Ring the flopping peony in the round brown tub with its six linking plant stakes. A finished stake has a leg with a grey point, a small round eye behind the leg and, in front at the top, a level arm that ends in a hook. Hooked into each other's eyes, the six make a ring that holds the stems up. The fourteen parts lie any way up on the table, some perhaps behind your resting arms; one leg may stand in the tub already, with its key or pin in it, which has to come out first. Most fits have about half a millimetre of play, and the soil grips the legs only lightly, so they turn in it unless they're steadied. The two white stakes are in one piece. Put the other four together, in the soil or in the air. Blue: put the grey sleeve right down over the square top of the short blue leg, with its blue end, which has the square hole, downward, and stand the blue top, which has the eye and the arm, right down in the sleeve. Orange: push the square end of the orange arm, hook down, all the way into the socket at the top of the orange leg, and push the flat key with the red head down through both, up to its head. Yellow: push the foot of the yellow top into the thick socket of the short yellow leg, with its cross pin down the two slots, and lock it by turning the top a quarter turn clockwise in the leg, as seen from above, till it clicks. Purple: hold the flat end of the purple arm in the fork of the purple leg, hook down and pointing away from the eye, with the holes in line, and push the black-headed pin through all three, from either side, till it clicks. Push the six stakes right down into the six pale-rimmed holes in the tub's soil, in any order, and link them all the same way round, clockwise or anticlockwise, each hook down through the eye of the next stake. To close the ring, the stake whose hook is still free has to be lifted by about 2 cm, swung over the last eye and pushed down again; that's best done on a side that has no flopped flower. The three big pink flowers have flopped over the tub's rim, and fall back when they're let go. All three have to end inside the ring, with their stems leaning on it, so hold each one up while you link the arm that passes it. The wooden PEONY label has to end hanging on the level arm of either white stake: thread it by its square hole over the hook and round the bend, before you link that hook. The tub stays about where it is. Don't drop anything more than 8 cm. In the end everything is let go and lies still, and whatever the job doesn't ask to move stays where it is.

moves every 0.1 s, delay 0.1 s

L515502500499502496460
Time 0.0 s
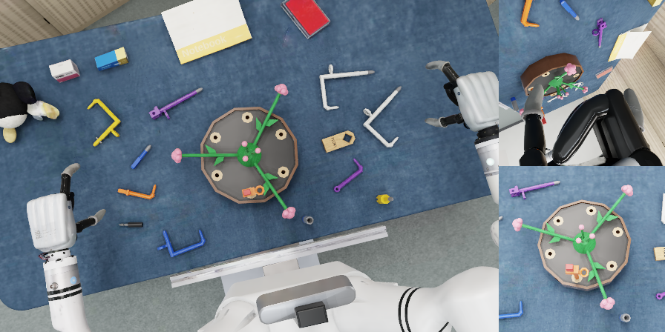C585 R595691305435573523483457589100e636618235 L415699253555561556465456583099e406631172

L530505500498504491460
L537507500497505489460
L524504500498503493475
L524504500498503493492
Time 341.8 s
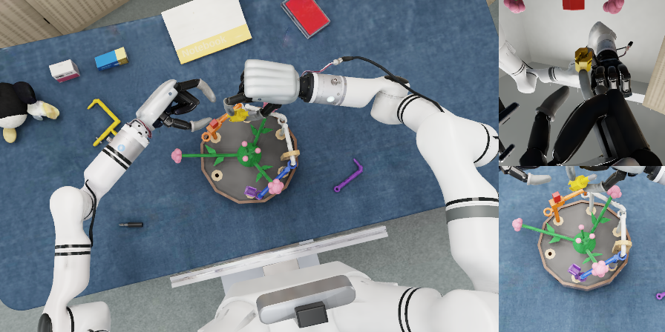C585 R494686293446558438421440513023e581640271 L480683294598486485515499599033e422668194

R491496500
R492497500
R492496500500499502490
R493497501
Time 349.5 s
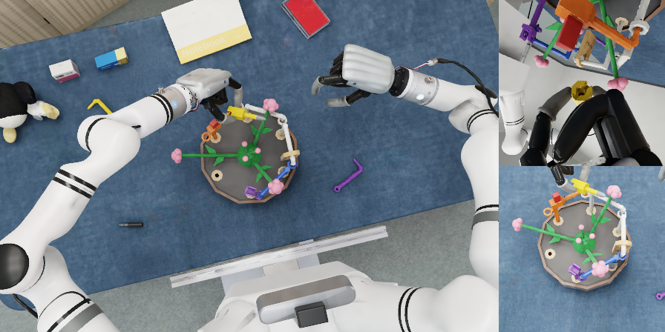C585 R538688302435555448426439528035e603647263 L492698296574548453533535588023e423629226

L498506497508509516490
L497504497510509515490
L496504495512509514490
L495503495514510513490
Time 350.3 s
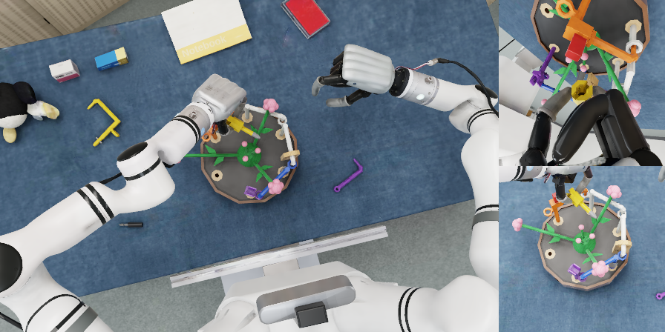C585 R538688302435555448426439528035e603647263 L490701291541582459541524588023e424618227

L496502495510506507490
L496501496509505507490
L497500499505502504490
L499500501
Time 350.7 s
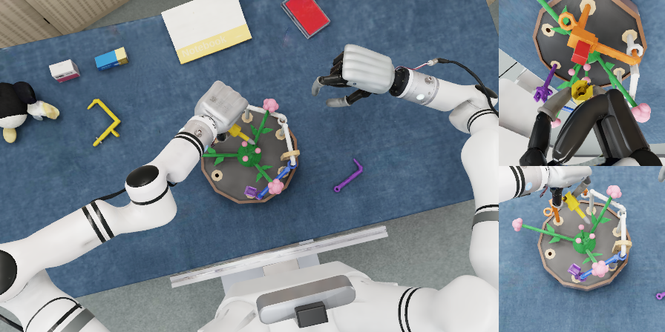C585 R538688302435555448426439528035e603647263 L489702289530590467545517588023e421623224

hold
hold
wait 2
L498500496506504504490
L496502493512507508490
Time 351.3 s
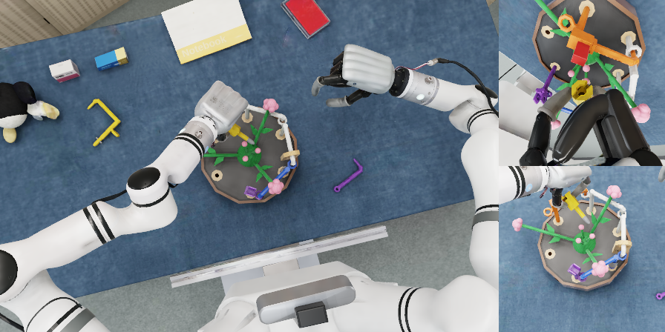C585 R538688302435555448426439528035e603647263 L489702289528591469546516587023e420625223

L496503492514508510490
L495503493514508510490
L495503492514508510490
L494504491514508510490
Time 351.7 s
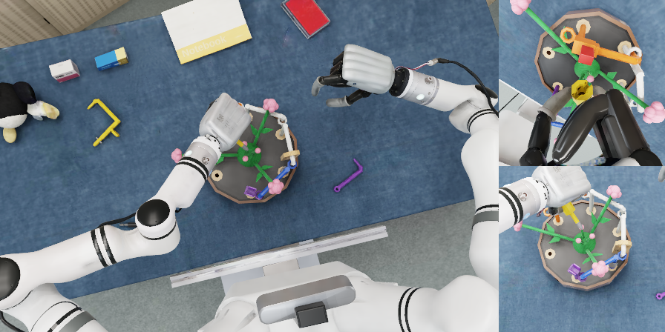C585 R538688302435555448426439528035e603647263 L487703286512598485555506584023e417634218

L495504491514508509490
L495504491514508509490
L496504491514508510490
L497503491514508510490e497519478
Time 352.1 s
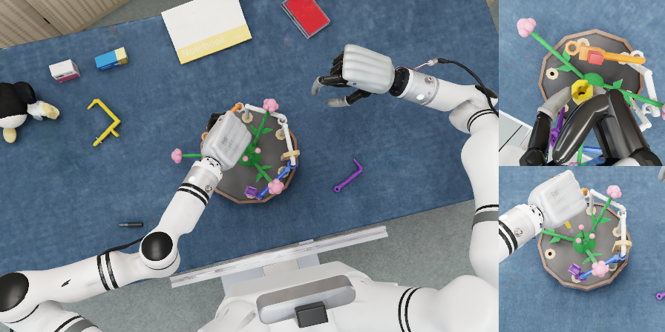C585 R538688302435555448426439528035e603647263 L485705282497600506564498577023e415645209

L497503491514508509490e497518475
L496503491514508510490
L496504490514508510490
L496504490514509510490
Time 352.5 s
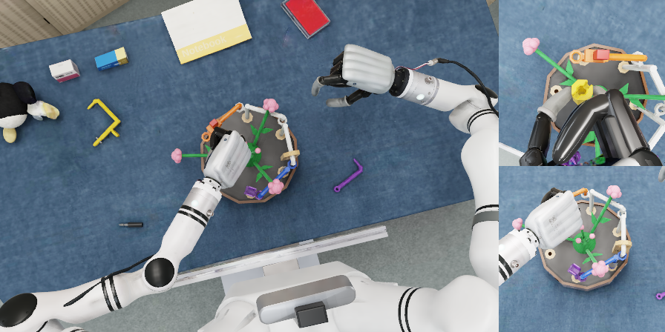C585 R538688302435555448426439528035e603647263 L483706279485595527573492568023e414653198

L496504491514509510490
L496504491514508510490
L499502490514510510490
L501500490513511511490
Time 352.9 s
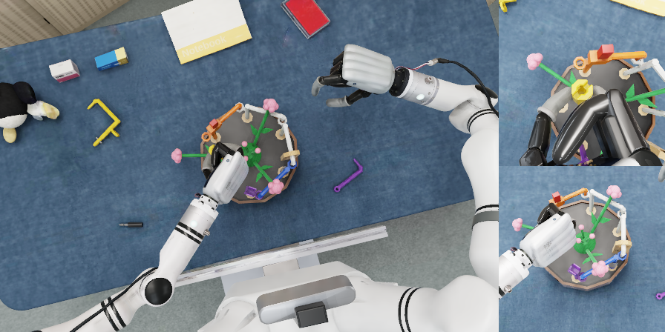C585 R538688302435555448426439528035e603647263 L481707275478585547581490557023e414659183

L503496490513513512490e491485507
L506493490512514511490
L501505489509515509490
L496520487505514506490
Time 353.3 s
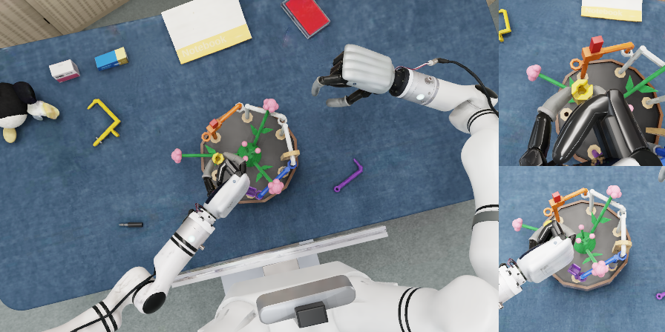C585 R538688302435555448426439528035e603647263 L483706271478573564591493540023e412655183

L492524490504511506490
L494519493502507503490
L495516494501505502490
L498511496501504501490
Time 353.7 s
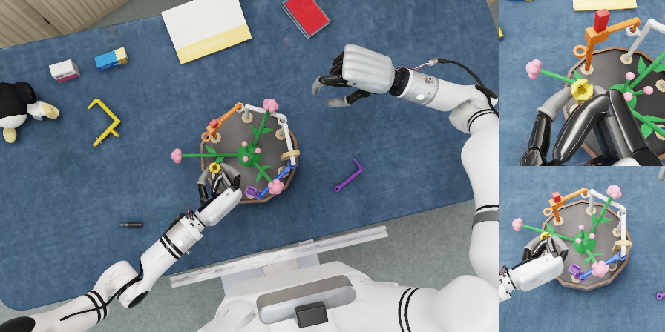C585 R538688302435555448426439528035e603647263 L480715267482570569596497528023e411651191

L499510497
L500509498
L499509498500502501490
L499507499
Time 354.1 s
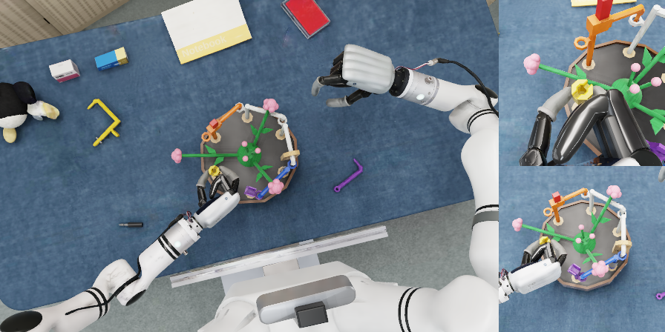C585 R538688302435555448426439528035e603647263 L479719266484570570597498525023e412653192

L499507499
L500507499
L500507499500501500490
L500504499
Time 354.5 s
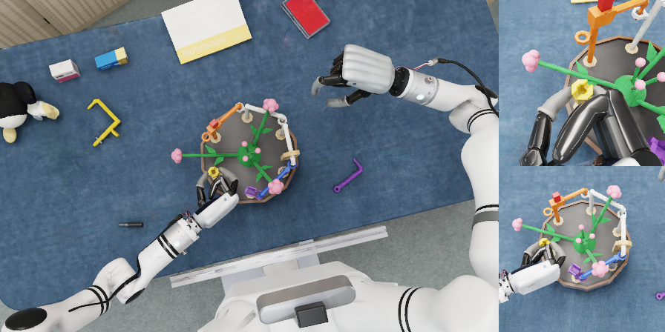C585 R538688302435555448426439528035e603647263 L479722266484569570597498524023e413654193

hold
hold
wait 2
L500503499
L500506499
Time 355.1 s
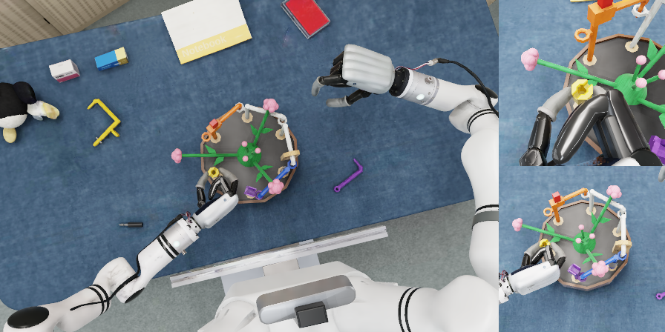C585 R538688302435555448426439528035e603647263 L479723266485569570597498523023e413655193

L500505499
L500503499
L500502500
L499502500
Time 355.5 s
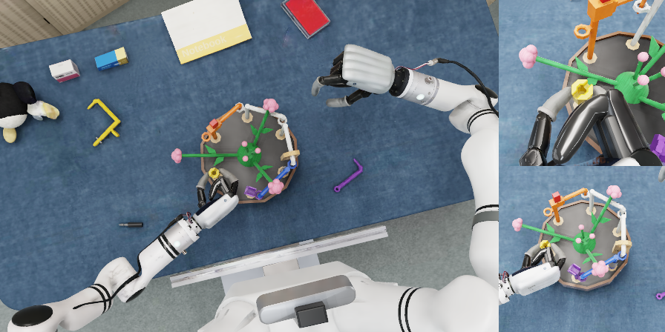C585 R538688302435555448426439528035e603647263 L479725266485569571597498523023e414656194

L499502500
L500503500
L501503500
L500503499
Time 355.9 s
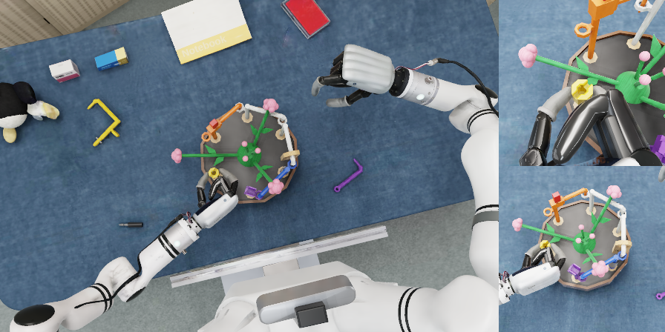C585 R538688302435555448426439528035e603647263 L479725266485569571597498523023e414657194

L500504499
L500504499
L500500500500500500490
hold
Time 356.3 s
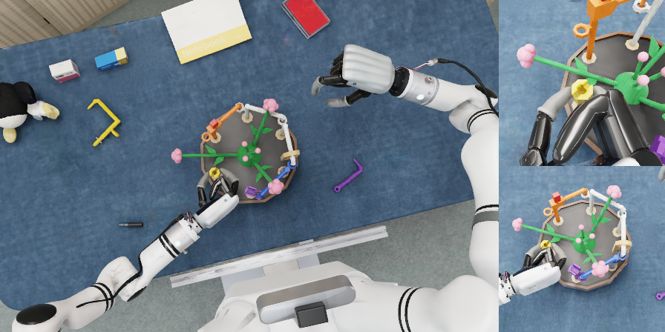C585 R538688302435555448426439528035e603647263 L479725266485569571597497523023e415657194

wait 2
L500497500
L500494500
L499495501
L498498501
hold
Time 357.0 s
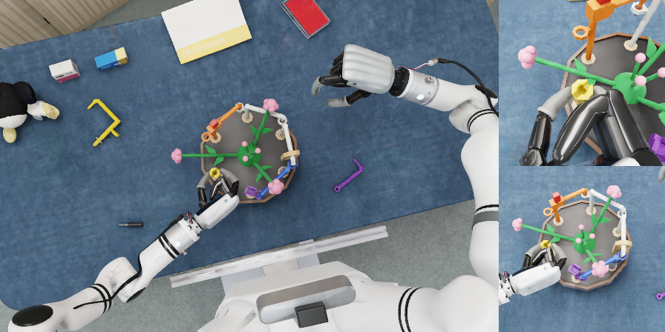C585 R538688302435555448426439528035e603647263 L479724266485569571597497522023e414657193

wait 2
L498500496508500498490
L497500491515500496490
L500500487515500495490
L502498490514500495490
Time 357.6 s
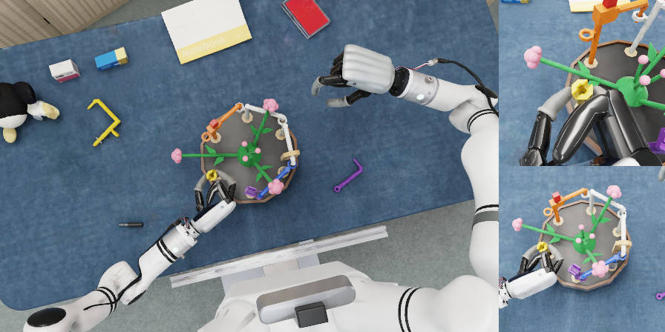C585 R538688302435555448426439528036e603647263 L478724264487559579597492522023e418663191

L501499492512500496490
L501499492511500496490
L500498492511500496490
L501498492511501496490
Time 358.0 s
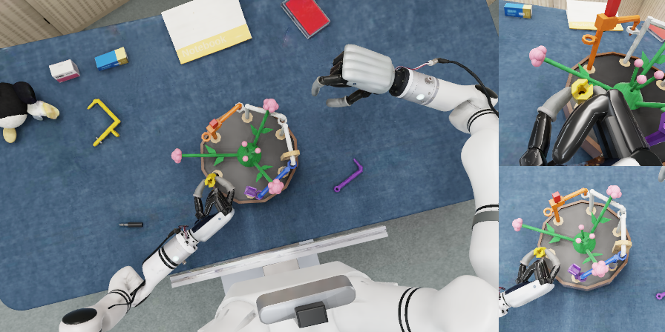C585 R538688302435555448426439528036e603647263 L477724261489545589597484521023e427673188

L502498495507501497490
L503498498503500498490
hold
hold
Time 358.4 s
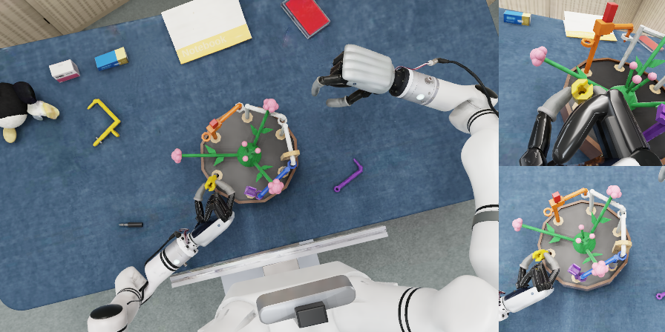C585 R538688302435555448426439528036e603647263 L477724259491538592596479518023e435679188

hold
hold
L501499503494500501490
L502499506487500503490
L499501507485500505490
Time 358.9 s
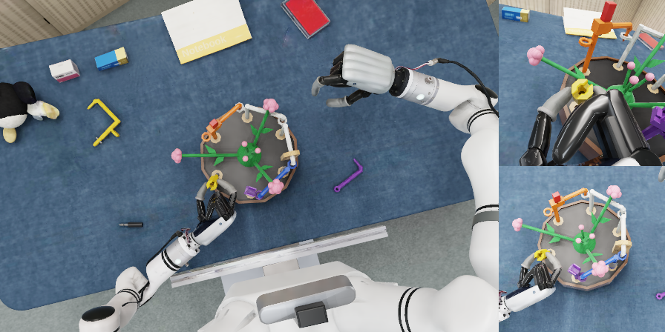C585 R538688302435555448426439528036e603647263 L478723260491543590596480520023e431676188

L499502508485500505490
L500502508485500505490
L499501508486500504490
L499501505491500503490
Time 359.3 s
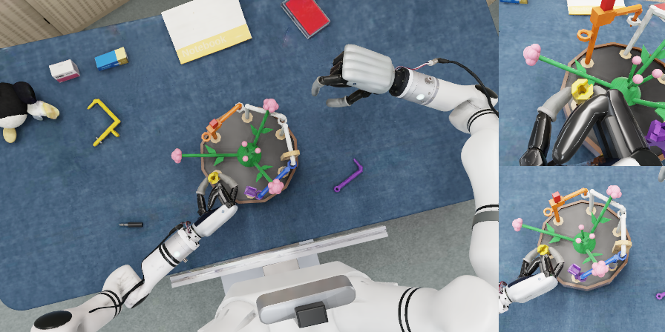C585 R538688302435555448426439528036e603647263 L479723263488561578597490523023e418663190

L499501505491500503490
L501501506488500504490
L500500505491500503490
L499501502497500502490
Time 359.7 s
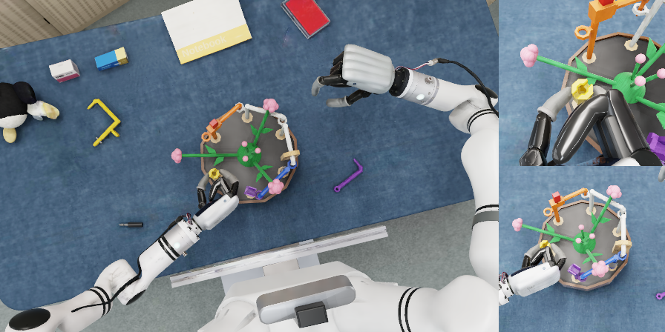C585 R538688302435555448426439528036e603647263 L479723265485571569597497524023e413655192

hold
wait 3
L500502499
L500503499
L500503499
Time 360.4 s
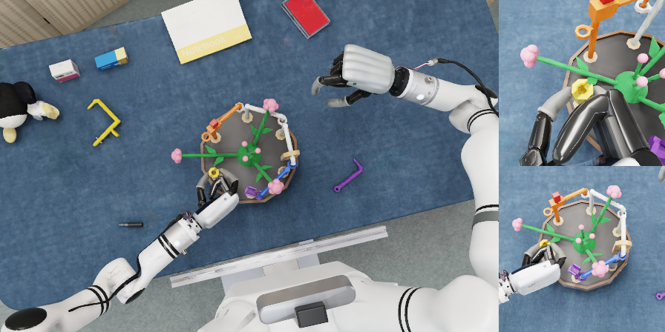C585 R538688302435555448426439528036e603647263 L479723265484572568597498524023e413654193

L500503499
L500503499
L500503499
L500502499
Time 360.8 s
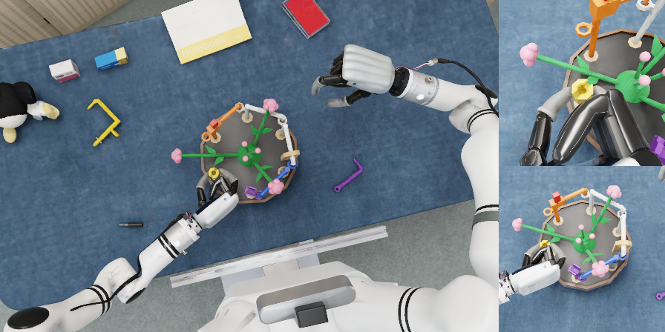C585 R538688302435555448426439528036e603647263 L479725265484572568597499524023e413655193

L500503499
L501503499
L501503499
L500502499
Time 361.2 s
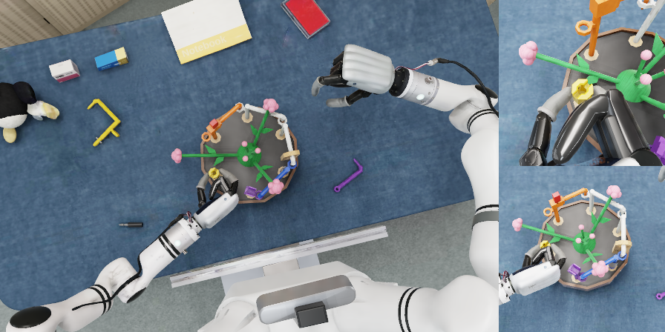C585 R538688302435555448426439528036e603647263 L479725265484572568597498524023e414656193

L500503500
L501503500
L501502499
L500504499
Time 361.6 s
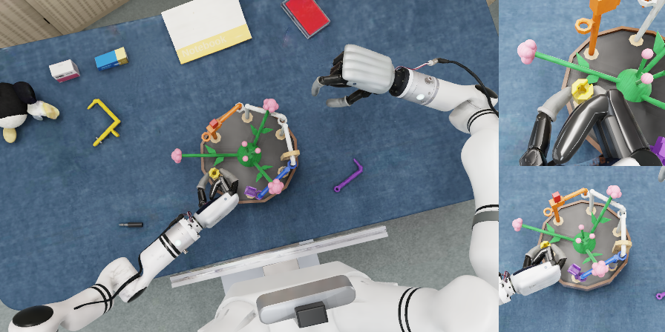C585 R538688302435555448426439528036e603647263 L479726265484572568597498524023e414657193

L500507499
L500507500
L500506500
L500507500
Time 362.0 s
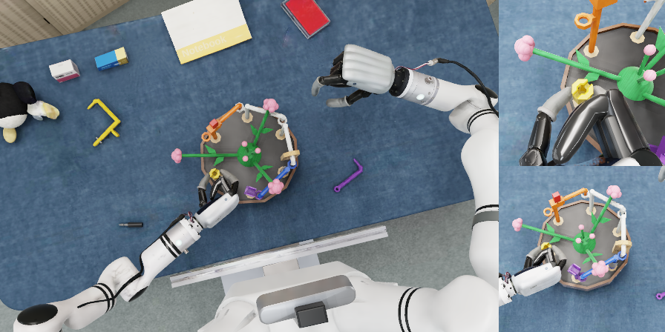C585 R538688302435555448426439528036e603647263 L479728265484572568597498524023e415658194

L500505500
L500505500
L500507500
L500506500
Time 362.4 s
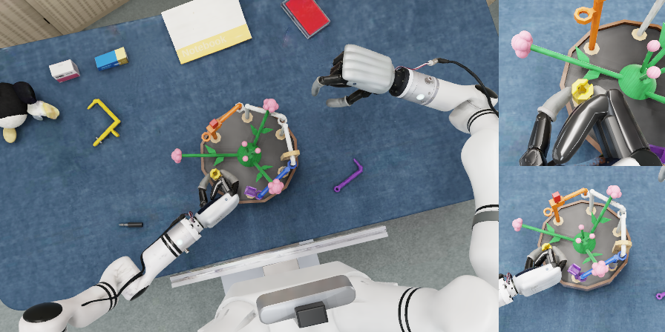C585 R538688302435555448426439528036e603647263 L479731265484572568597498524023e416660194

L500506500
L500507500
L500506500
L500504500
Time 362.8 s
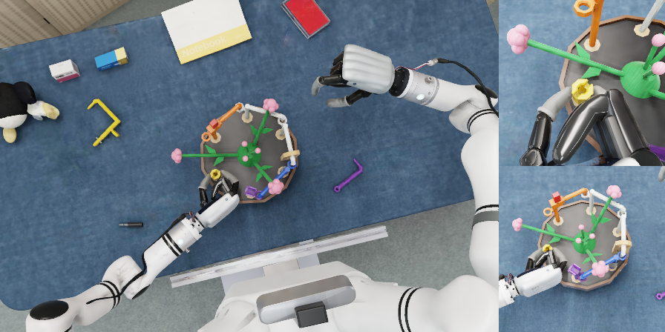C585 R538688302435555448426439528036e603647263 L479733265484572568597498524023e418662194

L500504500
L500504500
L500503500
L500502500
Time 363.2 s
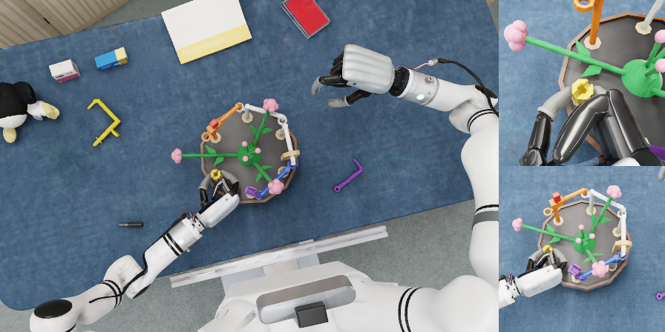C585 R538688302435555448426439528036e603647263 L479735265484572568597498524023e419663194

L500503500
L500503500
L500502500
L500502500
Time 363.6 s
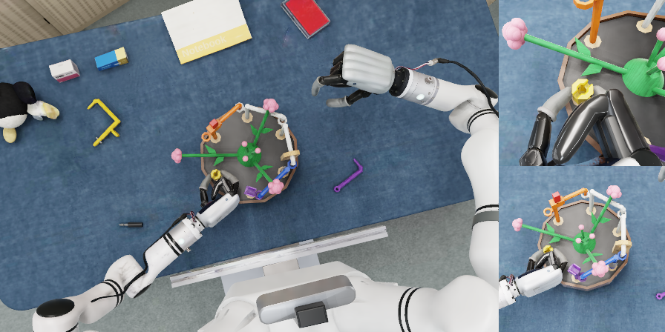C585 R538688302435555448426439528036e603647263 L479736265484572568597498524023e419663194

L500503500
L500500500
hold
hold
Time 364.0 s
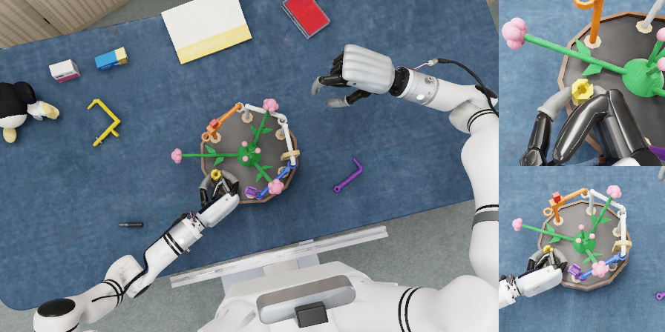C585 R538688302435555448426439528036e603647263 L479736265484572568597498524023e419664194

hold
hold
L500500500501500500524
L500500500501500500524
L500500500500500500515
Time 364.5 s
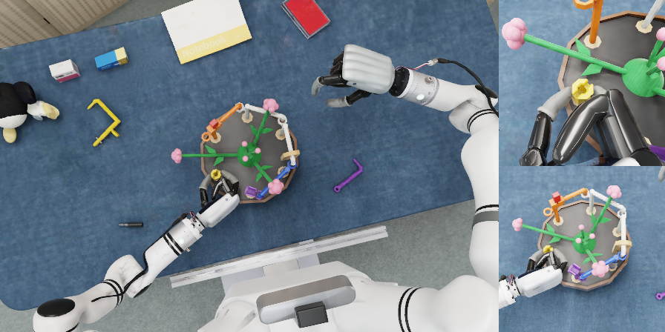C585 R538688302435555448426439528036e603647263 L479736265484571568597498524029e419664194

L500500500500500500505
hold
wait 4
L500500500493500498500
L500500500485500497500
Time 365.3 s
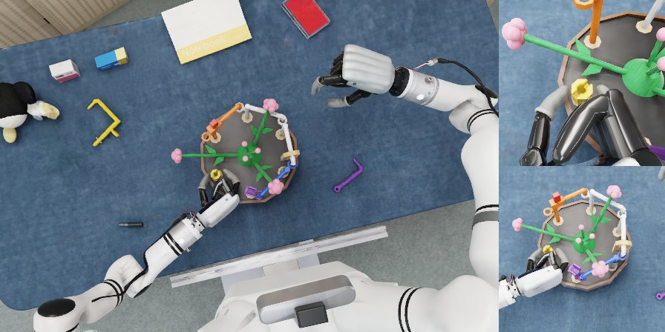C585 R538688302435555448426439528036e603647263 L479736265485573567597498524035e419663195

L498500501483501497500
L498501501484501497500
L499501500484501498500
L499500500483501498500
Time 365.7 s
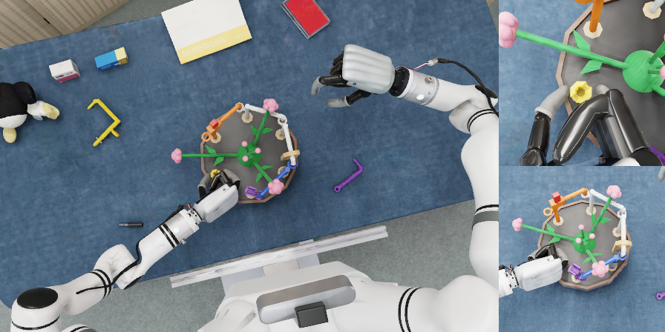C585 R538688302435555448426439528036e603647263 L479736265490588547597498524035e415653202

L498500501483501498500
L498500501484501498500
L499500501484501497500
L499500501484501497500
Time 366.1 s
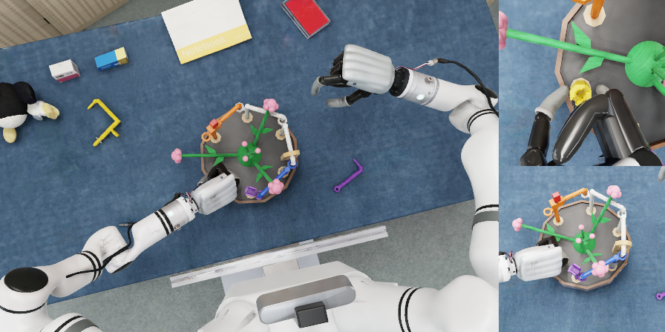C585 R538688302435555448426439528036e603647263 L479736265496597523597498524035e416643212

L499499502485502498500
L499499502485502498500
L499499502492501499500
hold
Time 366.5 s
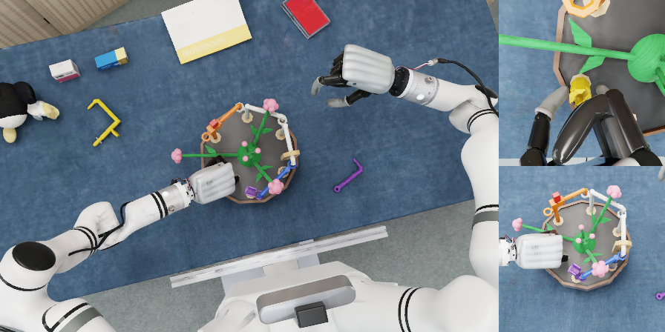C585 R538688302435555448426439528036e603647263 L479736265501600501597499523035e420636221

hold
hold
hold
L500500499500500500462
L500500500500500500462
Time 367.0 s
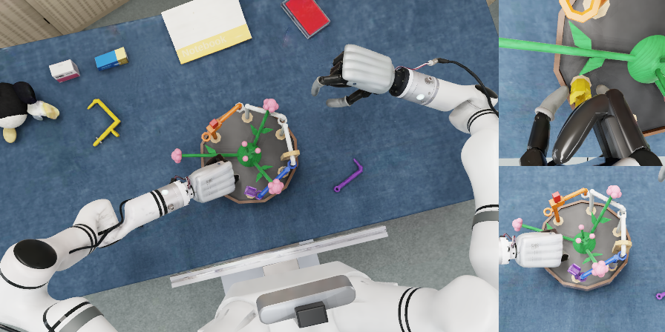C585 R538688302435555448426439528036e603647263 L479736265500600501597500523029e420636222

L500500500500500500482
L500500500500500500482
L500500500500500500482
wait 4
L500500500500493500490
L500501500500485500490
L500501500499481500490
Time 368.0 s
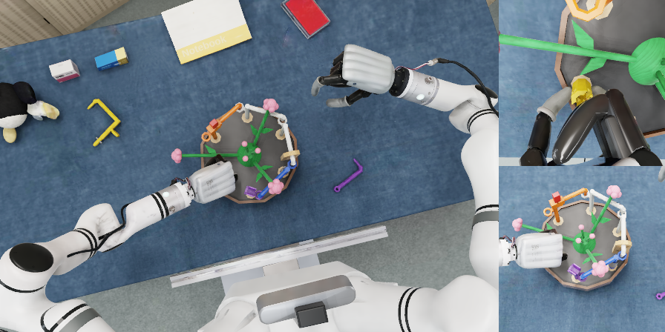C585 R538688302435555448426439528036e603647263 L479736265500600502596500529023e418637219

L500501500498481499490
L500501500498481499490
L501501500498481499490
L500501500498480498490
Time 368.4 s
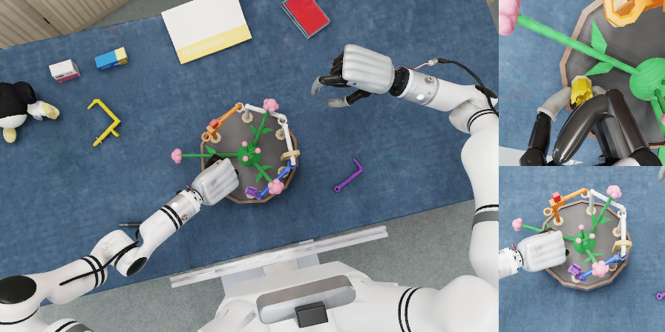C585 R538688302435555448426439528036e603647263 L479736265498600502586501552023e413644207

L500501499498479497490
L501501500498479496490
L501501500498479497490
L501501500499480498490
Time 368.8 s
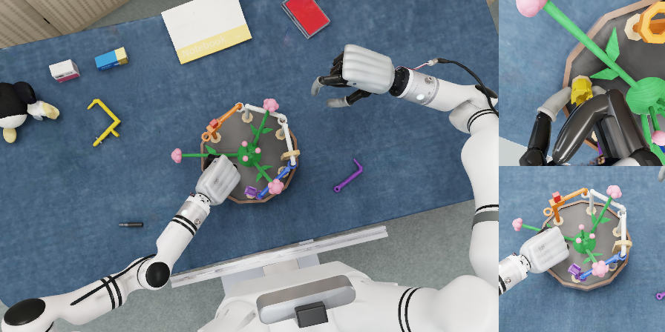C585 R538688302435555448426439528036e603647263 L479736266498600501569500573023e414655197

L501501500499481498490
L501500500499489499490
L501500500499496499490
hold
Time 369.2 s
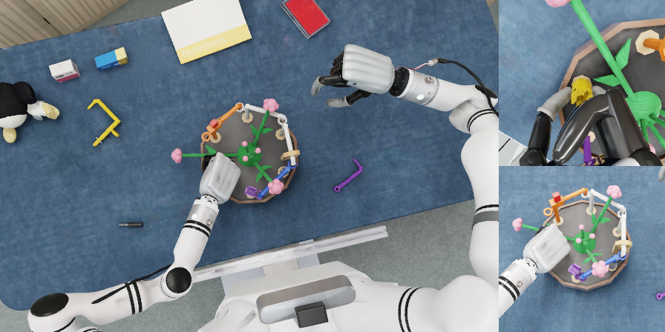C585 R538688302435555448426439528036e603647263 L479736266499600500553500585023e419662197

hold
hold
L501500500500500499525
L501500500500500499525
L501500500500500500516
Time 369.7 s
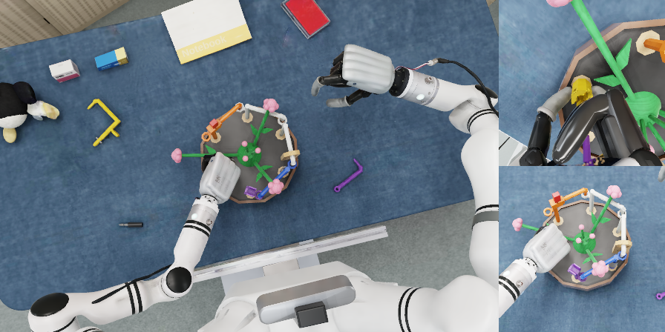C585 R538688302435555448426439528036e603647263 L479736266500600500552500585029e419662197

L499501500500500501505
hold
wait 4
L498494501
L496488502
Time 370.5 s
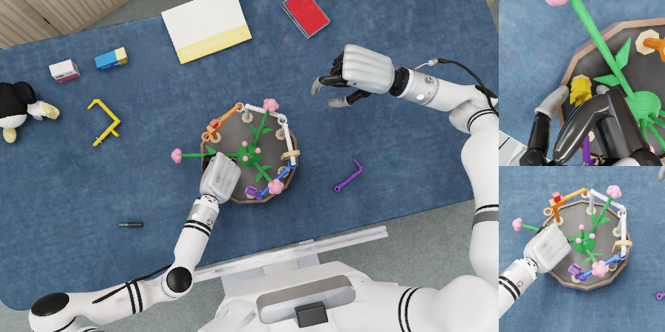C585 R538688302435555448426439528036e603647263 L479736266499600500553500585036e419662197

L494483504
L492482505
L482479508500494499500
L473476511500489498500
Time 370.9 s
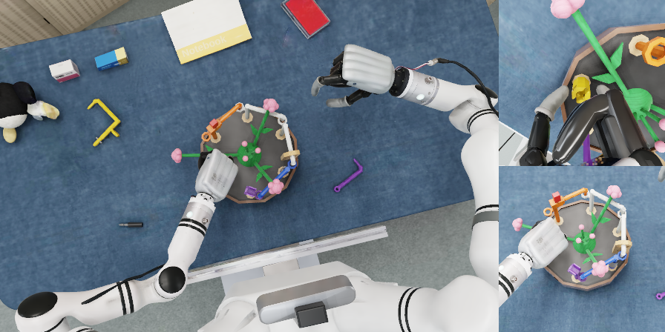C585 R538688302435555448426439528036e603647263 L477729267500600500552500586036e416657198

L468480512500486497500
L467484511499484495500
L476491507499488497500
L476491508500489497500
